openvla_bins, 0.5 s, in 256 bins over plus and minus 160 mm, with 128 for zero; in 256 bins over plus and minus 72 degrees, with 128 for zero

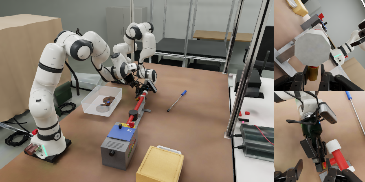R -13 -28 1566, 38 55 75, 78 25 -58, 56. L 5 63 1604, -42 52 -74, -53 -80 -26, 29. Camera 890, 0 -88 -47

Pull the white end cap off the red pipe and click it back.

180 142 120 125 93 116 158 141 141 130 117 145 98 82
